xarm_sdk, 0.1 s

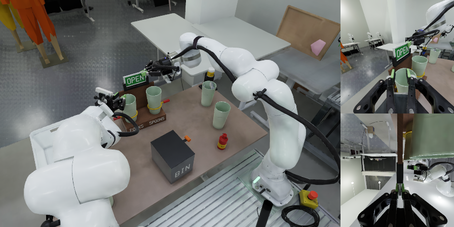R 710 -56 307, 9 99 -14, -100 9 -1, 7. L 653 107 258, 56 -82 -13, -82 -57 1, 34. Camera -182 337 982, 59 -38 -72, -54 -84 1
right.set_servo_cartesian([710.0, -56.3, 306.6, -177.2, 81.9, -92.4])
right.set_gripper_position(69)
left.set_servo_cartesian([652.6, 106.6, 258.4, 177.7, -82.6, -53.0])
left.set_gripper_position(348)

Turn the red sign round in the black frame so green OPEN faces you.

right.set_servo_cartesian([710.0, -56.3, 306.6, -176.3, 82.0, -91.5])
right.set_gripper_position(48)
left.set_servo_cartesian([652.8, 106.4, 258.4, 178.1, -82.5, -53.5])
left.set_gripper_position(387)
